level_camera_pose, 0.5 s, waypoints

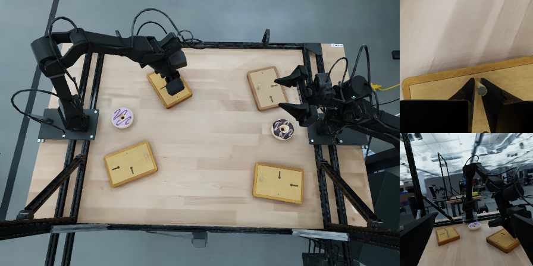R 227 637 322, -98 -20 3, -1 16 99, 80. L -99 847 496, 35 93 13, 36 0 -93, 6. Camera 884, -1 95 30, 100 1 0
R557659331402480503499516599080 L475712374535593513536500407006

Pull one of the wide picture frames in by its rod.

L483711372536593513536499407020
